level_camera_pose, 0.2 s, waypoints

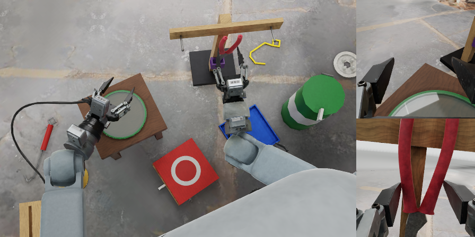R 145 924 437, -10 -12 99, 98 -16 8, 53. L -164 961 344, 43 26 87, 90 0 -44, 70. Camera 1200, 0 97 24, 100 0 0
R536731359490488599598484508053 L459740336543526587590500456070

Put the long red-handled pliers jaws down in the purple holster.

R536732360489489599598485509013 L459740336542526587590500456070
